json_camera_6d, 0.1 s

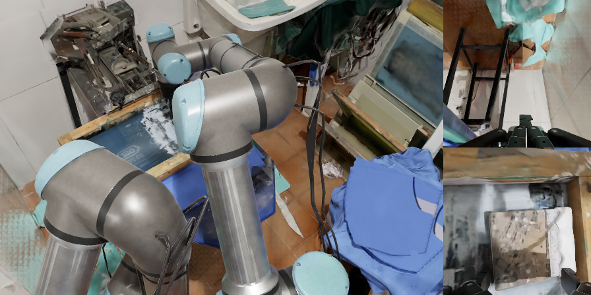R -125 -74 1348, 13 75 65, 49 52 -70, 88. L -292 190 1222, -46 -15 87, -81 47 -35, 1. Camera 1081, 0 -59 -81
{"right": {"position": [-0.125, -0.074, 1.348], "rotation": [0.862, -0.409, 0.301, 0.491, 0.521, -0.698], "gripper": 0.088}, "left": {"position": [-0.292, 0.190, 1.222], "rotation": [0.362, 0.868, 0.340, -0.809, 0.474, -0.348], "gripper": 0.001}}

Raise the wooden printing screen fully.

{"right": {"position": [-0.131, -0.100, 1.330], "rotation": [0.861, -0.410, 0.299, 0.491, 0.520, -0.700], "gripper": 0.087}, "left": {"position": [-0.292, 0.190, 1.222], "rotation": [0.363, 0.867, 0.340, -0.809, 0.475, -0.347], "gripper": 0.000}}
